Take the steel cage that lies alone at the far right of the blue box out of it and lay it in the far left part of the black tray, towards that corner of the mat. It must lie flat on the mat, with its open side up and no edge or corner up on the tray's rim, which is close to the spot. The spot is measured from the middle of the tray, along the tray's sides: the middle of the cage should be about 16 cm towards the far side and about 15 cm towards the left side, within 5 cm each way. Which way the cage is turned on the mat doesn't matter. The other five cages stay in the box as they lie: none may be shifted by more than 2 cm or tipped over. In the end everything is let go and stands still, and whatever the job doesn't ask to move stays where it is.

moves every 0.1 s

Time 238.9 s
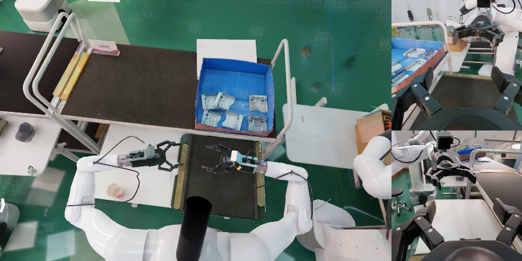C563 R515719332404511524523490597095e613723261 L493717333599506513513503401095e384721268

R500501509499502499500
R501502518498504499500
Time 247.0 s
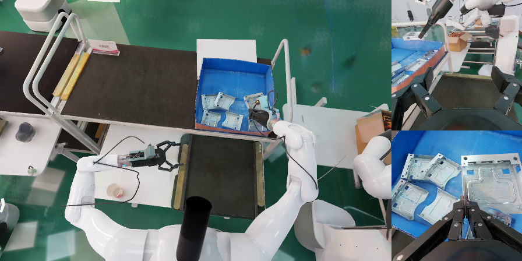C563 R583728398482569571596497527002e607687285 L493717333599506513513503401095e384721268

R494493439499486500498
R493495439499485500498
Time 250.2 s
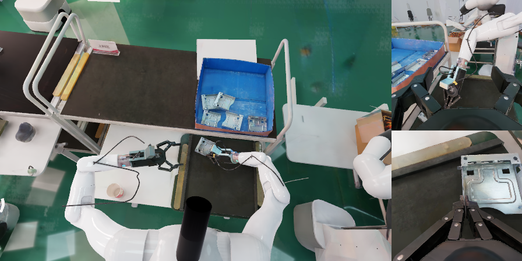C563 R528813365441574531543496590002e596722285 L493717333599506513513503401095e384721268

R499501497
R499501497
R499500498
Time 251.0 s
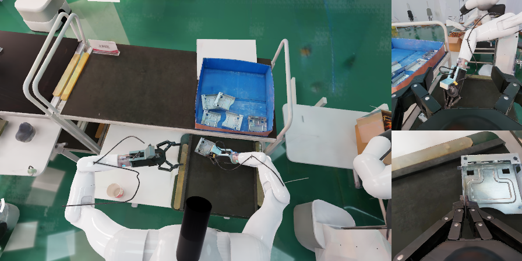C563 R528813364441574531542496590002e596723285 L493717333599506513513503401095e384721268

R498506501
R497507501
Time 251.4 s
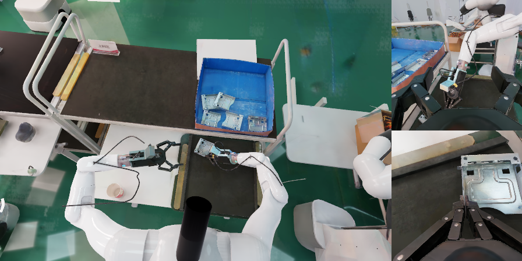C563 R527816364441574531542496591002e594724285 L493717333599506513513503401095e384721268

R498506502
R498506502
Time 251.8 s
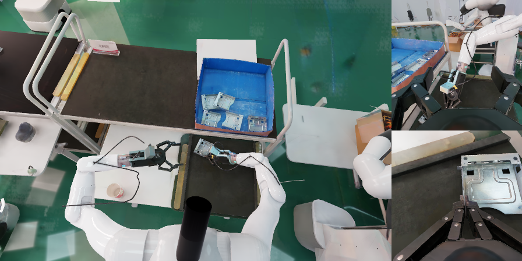C563 R526818365441574531542496591002e593725286 L493717333599506513513503401095e384721268

R498505501
R500506502
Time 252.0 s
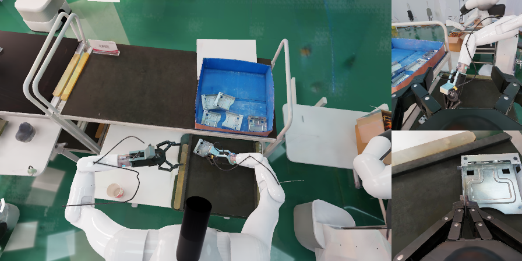C563 R526819365441574531542496591002e592726286 L493717333599506513513503401095e384721268

R500507501
R499507500
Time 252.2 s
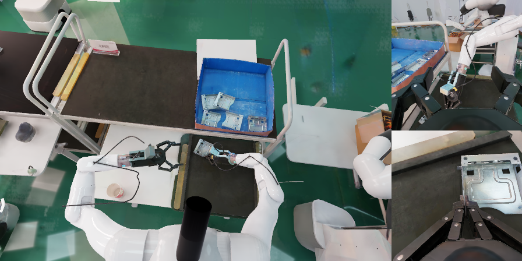C563 R526820365441574531542496590002e591726286 L493717333599506513513503401095e384721268

R499506500
R501508499
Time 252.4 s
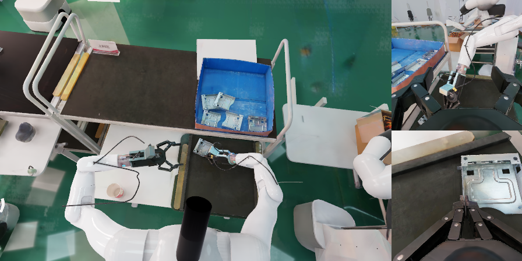C563 R525820366440574532543496590002e590726287 L493717333599506513513503401095e384721268

R500500500
R500500500500500500498
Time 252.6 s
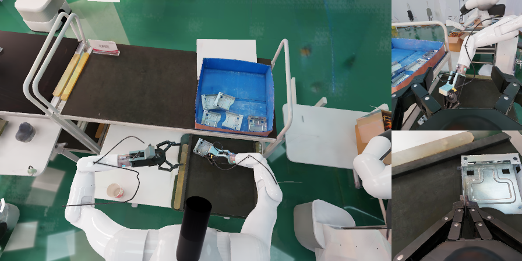C563 R525820366440574531543496590002e590727287 L493717333599506513513503401095e384721268

hold
R502501501
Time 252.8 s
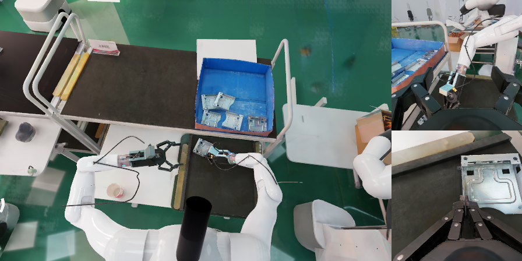C563 R525820366440573531542496590002e590727287 L493717333599506513513503401095e384721268

hold
hold
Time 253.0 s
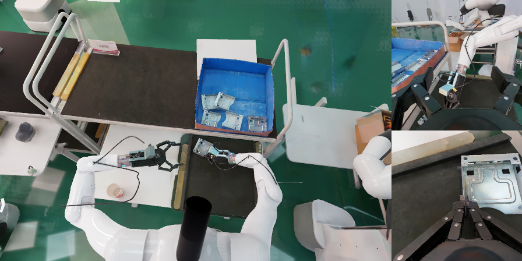C563 R525820366440573531542496590002e590727287 L493717333599506513513503401095e384721268

R501501500500500500523
R501501500500500500523
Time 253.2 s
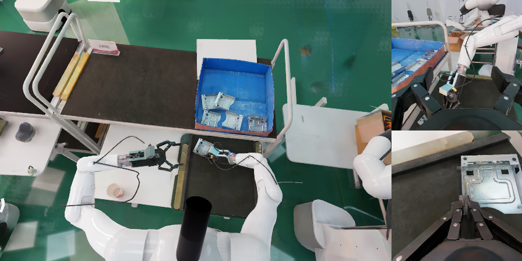C563 R525820366440573532543496590013e590727287 L493717333599506513513503401095e384721268

R500501499500500500518
R499500499500500500505
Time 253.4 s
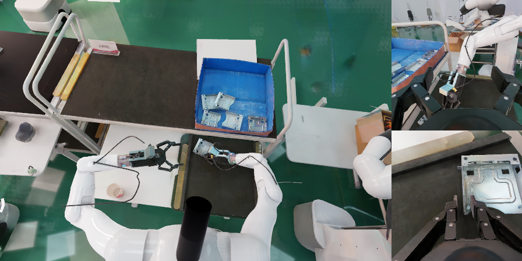C563 R525820366440573531543496590023e590727287 L493717333599506513513503401095e384721268

hold
R502501501
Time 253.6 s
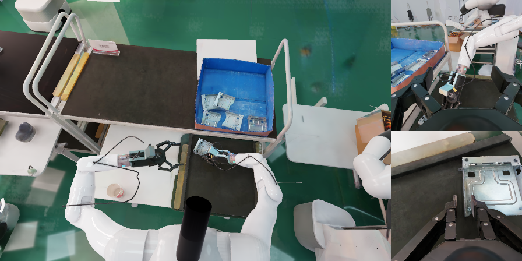C563 R525820366440573531543496590024e590727287 L493717333599506513513503401095e384721268

R502501501
R505488498500500500508
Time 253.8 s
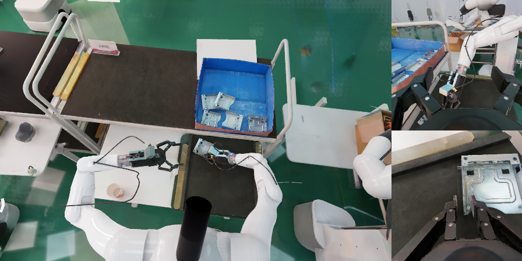C563 R525820366440573531543497590025e591726286 L493717333599506513513503401095e384721268

R509475496500500500508
R522466494501500499515
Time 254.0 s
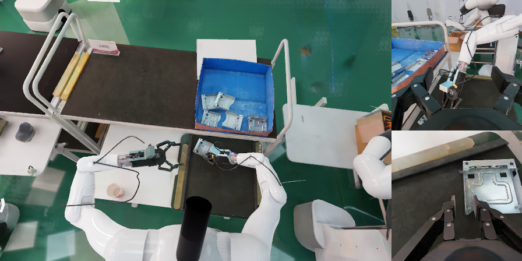C563 R526814364439573531543497590032e595724284 L493717333599506513513503401095e384721268

R531463490501500499511
R535466489500500499515
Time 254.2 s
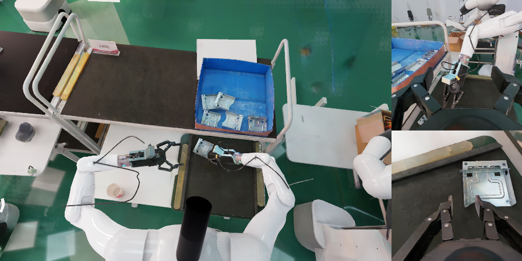C563 R532807362440573531542496591041e601720281 L493717333599506513513503401095e384721268

R534468490500500499510
R519480495501501500506
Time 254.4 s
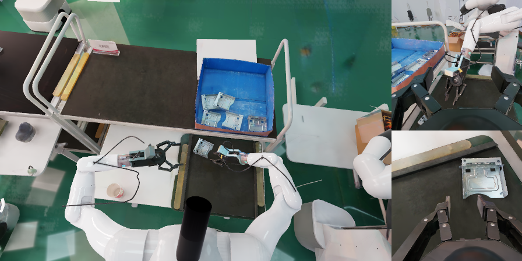C563 R538802360440574531542496591048e605717279 L493717333599506513513503401095e384721268

R507492500
hold
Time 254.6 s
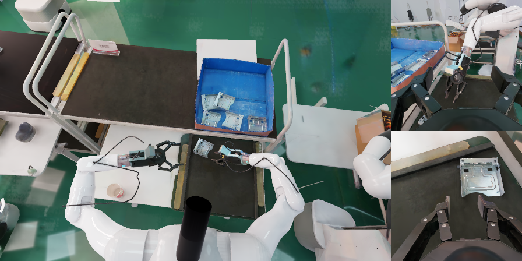C563 R539801360440574532543495590049e607716278 L493717333599506513513503401095e384721268

hold
hold
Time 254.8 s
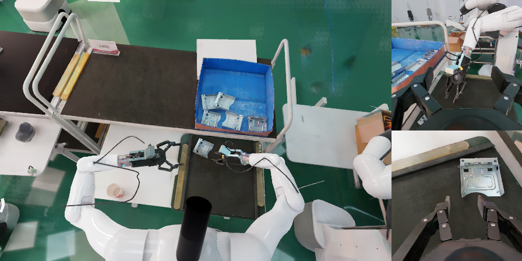C563 R539801360440573532543495590049e607716278 L493717333599506513513503401095e384721268

hold
hold
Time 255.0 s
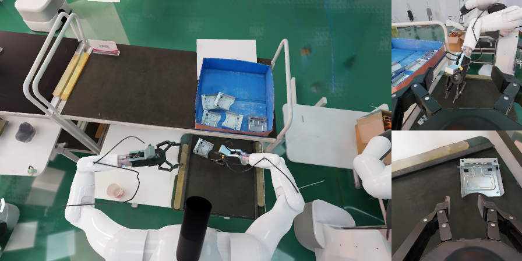C563 R538800360440573532543496590049e607716278 L493717333599506513513503401095e384721268

hold
hold
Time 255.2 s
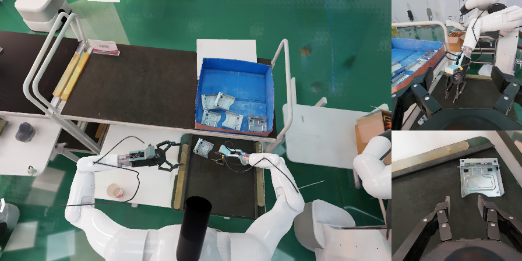C563 R538800360440573532543496590049e607716278 L493717333599506513513503401095e384721268

hold
hold
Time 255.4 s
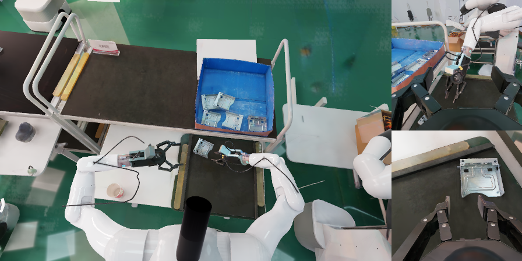C563 R538800360440573532543496590049e607716278 L493717333599506513513503401095e384721268

hold
hold
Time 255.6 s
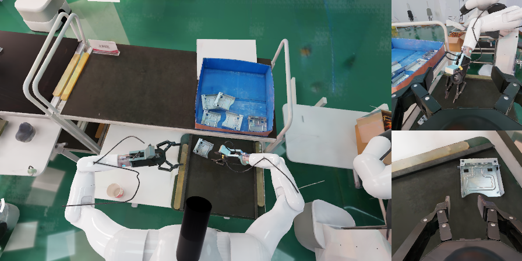C563 R538800360440573532543496590049e607716278 L493717333599506513513503401095e384721268

hold
hold
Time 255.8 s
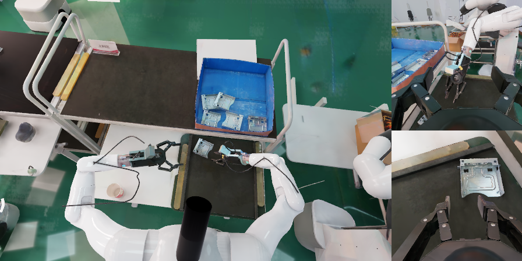C563 R538800360440573532543496590049e607716278 L493717333599506513513503401095e384721268

done
